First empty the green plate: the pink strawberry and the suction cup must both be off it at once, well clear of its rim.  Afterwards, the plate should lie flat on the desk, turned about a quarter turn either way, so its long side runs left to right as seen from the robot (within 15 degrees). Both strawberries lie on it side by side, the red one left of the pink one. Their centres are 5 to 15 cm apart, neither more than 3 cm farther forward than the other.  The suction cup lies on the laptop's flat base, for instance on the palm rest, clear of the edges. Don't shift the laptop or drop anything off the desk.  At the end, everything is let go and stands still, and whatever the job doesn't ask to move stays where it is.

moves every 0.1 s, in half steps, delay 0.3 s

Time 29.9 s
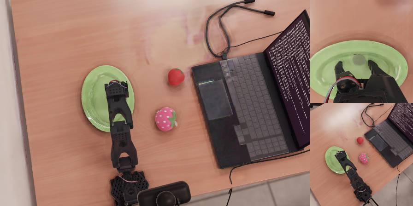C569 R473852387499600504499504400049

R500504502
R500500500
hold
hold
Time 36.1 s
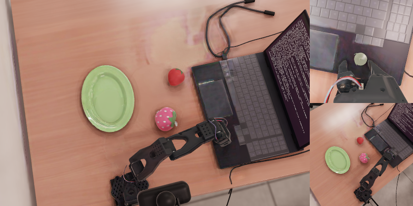C569 R553848361530594514541500409041

R506490499
R506490499
R506492499
R504492499
R506492499
R506490499
R504490499
R506492499
R506492499
R504492499
R504492499
R504492499
R506490499
R506490499
R506490499
R506490499
R506492499
R504492499
R504492499
R504492499
R506490499
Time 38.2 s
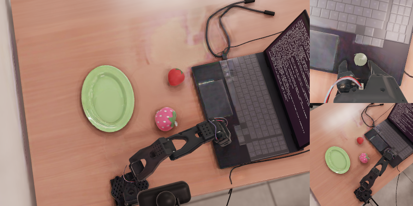C569 R553848361530594514542500409041

R506490499
R506490499
R504492499
R504464493
R501434486
R482426500499486494500
R458434516497472495500
R443464527494464499500
R440486534494462501500
R440496534493462503505
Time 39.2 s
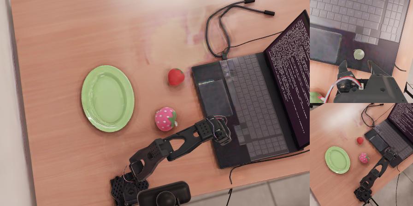C569 R550838359530594514546498411041

R443492535496462499505
R441492535496462499505
R441492537498462500500
R441492537498462500500
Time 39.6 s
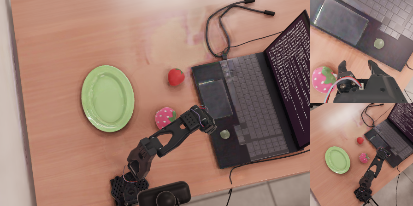C569 R537836366522596515569496427044

R441492535498462502500
R441494535496462501500
R440494534496462501500
R440492534496462501505
